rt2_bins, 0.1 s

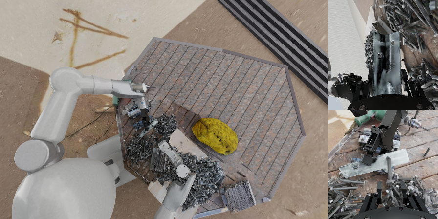R 420 108 167, -22 84 -50, 97 26 0, 29. L 365 179 130, -18 -91 -38, 21 34 -92, 44. Camera 474 155 970, 4 11 -99, 93 -38 0

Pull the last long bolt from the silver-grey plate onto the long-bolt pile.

0 128 130 127 128 128 128 146 128 128 128 128 128 128 255
